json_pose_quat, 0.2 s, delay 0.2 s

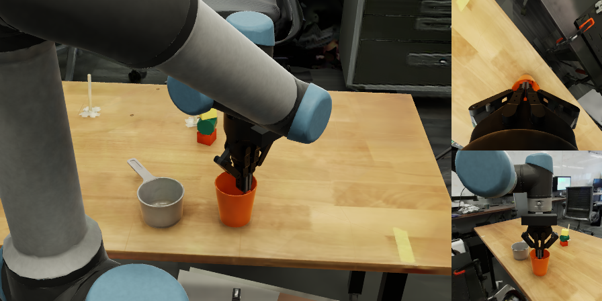R 409 -82 100, 0 0 -100, -77 64 0, 1. Camera -432 -143 757, 81 9 -58, 11 -99 0
{"arm": {"position": [0.409, -0.082, 0.100], "rotation": [0.001, -0.422, 0.906, 0.002], "gripper": 0.001}}

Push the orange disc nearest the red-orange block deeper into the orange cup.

{"arm": {"position": [0.409, -0.082, 0.094], "gripper": 0.000}}
